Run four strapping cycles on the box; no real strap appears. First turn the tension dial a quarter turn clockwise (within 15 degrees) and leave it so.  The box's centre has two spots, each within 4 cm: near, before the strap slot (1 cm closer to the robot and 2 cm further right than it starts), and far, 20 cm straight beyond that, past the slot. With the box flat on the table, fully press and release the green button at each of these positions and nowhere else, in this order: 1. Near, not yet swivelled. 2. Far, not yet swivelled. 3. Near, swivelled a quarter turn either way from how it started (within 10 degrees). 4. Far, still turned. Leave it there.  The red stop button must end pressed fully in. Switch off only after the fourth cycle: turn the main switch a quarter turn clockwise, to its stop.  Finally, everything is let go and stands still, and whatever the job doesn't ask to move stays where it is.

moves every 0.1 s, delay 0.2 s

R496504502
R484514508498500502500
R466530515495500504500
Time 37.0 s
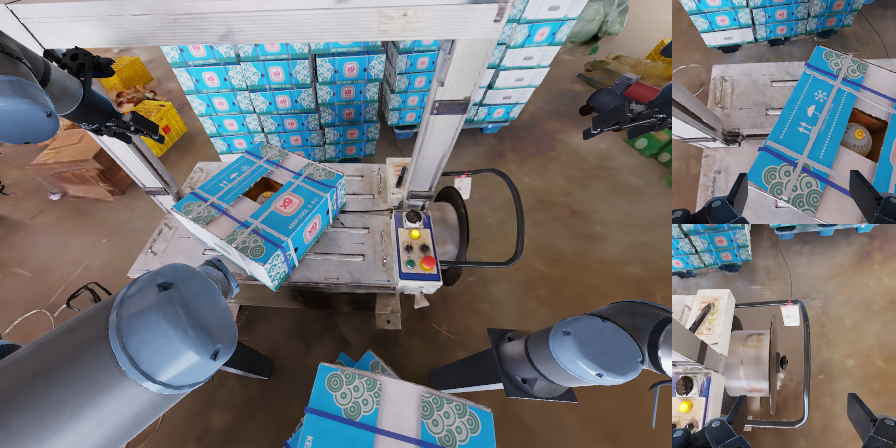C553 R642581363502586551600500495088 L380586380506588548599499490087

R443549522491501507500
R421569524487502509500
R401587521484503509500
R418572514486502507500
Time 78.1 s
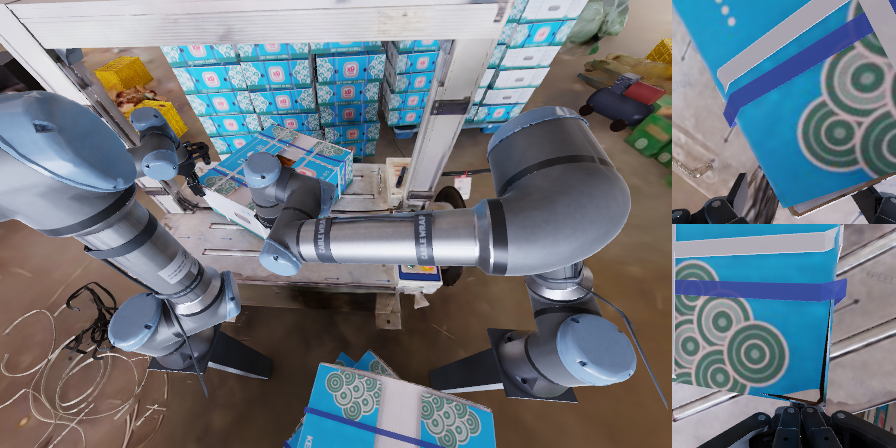C553 R448656355485598516587521455000 L365658413490598517548519414088

hold
hold
hold
hold
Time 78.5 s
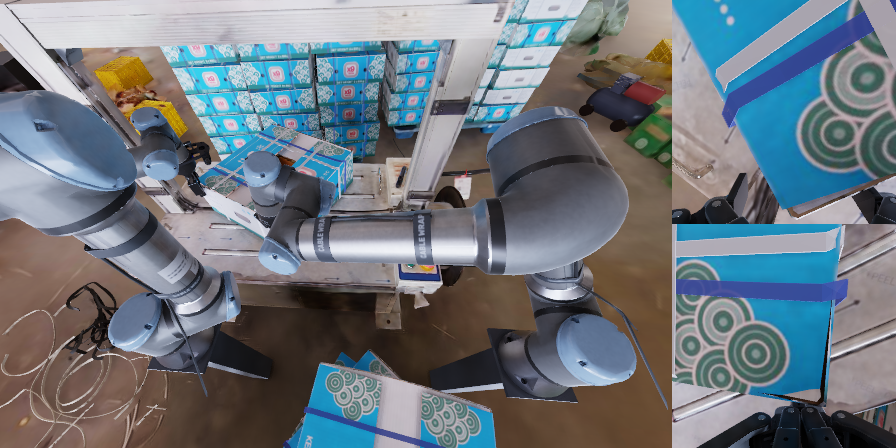C553 R448656356485598515587521455000 L365658413491598517548520415088

hold
hold
hold
hold
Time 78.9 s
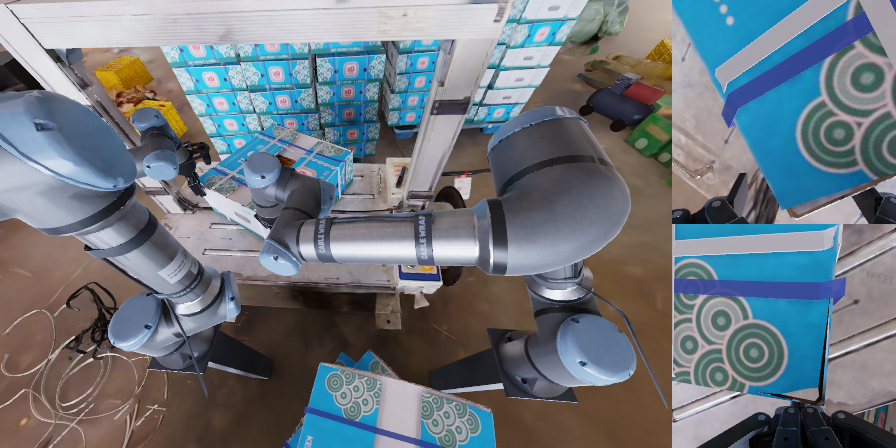C553 R448656355484598516587521455000 L365658413491598517548520415088

R500500500500501499500
R499500499 L499498499500501500500
R502504498 L499498499
R506509498 L499498499
R506510499 L499498500
R505508501 L499498501
R503503503 L499498502
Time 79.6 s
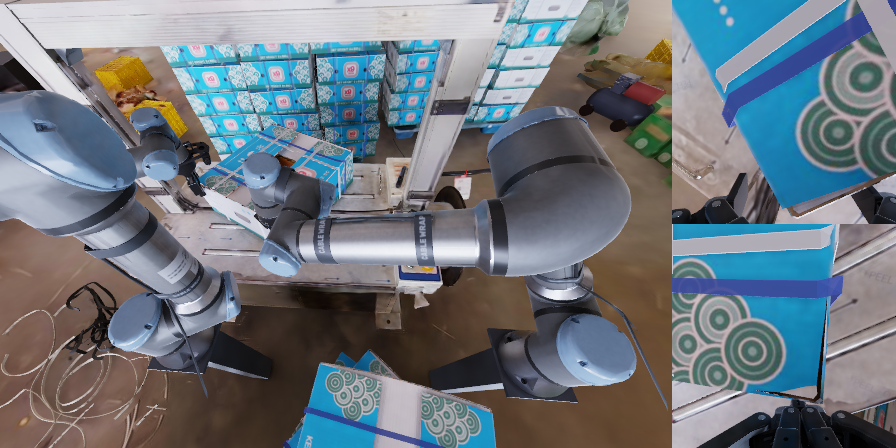C553 R448656355485598516587520454000 L365658413491598518547520414087

R501500504 L499497504
R501499506 L499497504
R501498507 L499497505
R501498509 L499498505
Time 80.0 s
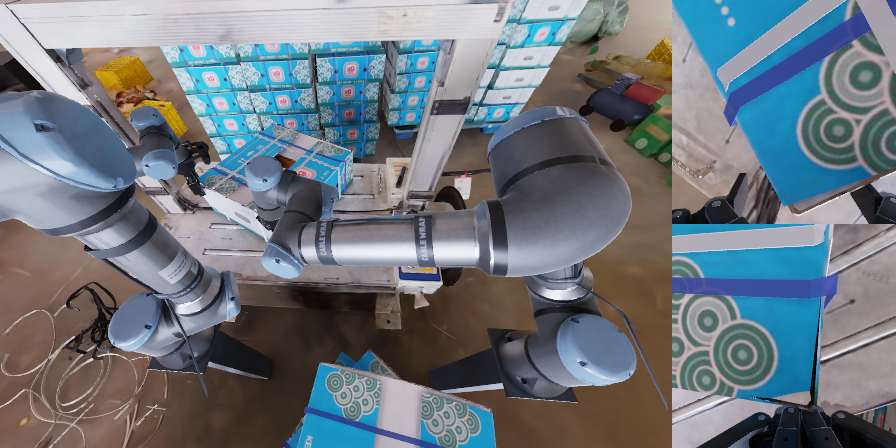C553 R449658355485598515587520454000 L365657413491598518547520414087

R501498510 L500498505
R501498511500501499500 L500497507
R501498513 L500497508
R502498514 L501497508
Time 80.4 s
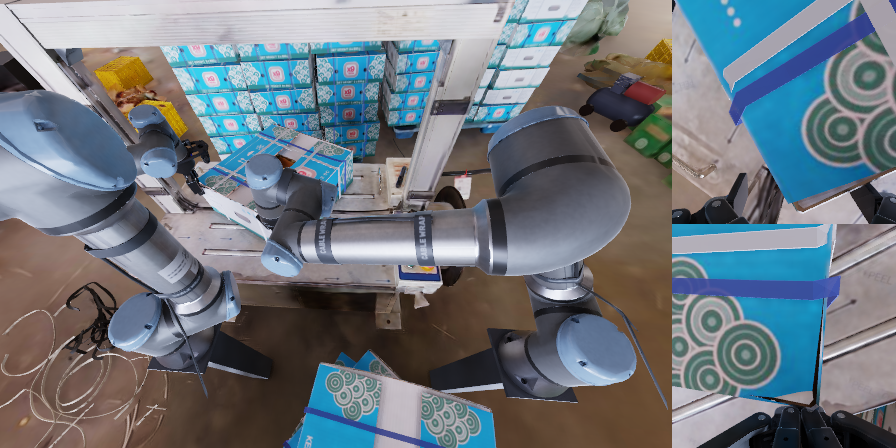C553 R449657355485598515587520454000 L365656414491598517547520414088

R502499514500500499500 L501498509
R503499516500500498500 L502498509
R503499516 L502498510
R504500517 L502498511
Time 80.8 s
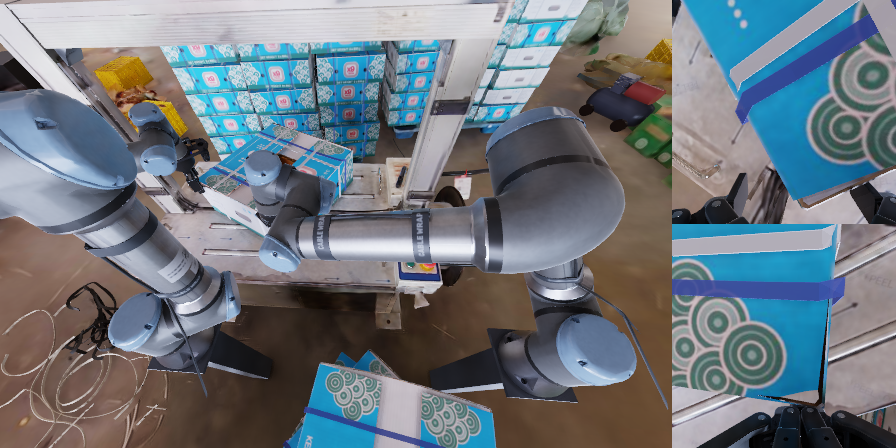C553 R448656357486598514587519454000 L365656416491598517547520414088

R504500517499500498500 L502498512
R504500516 L502498511
R504500515 L502498510500499500500
R504500515 L502498510
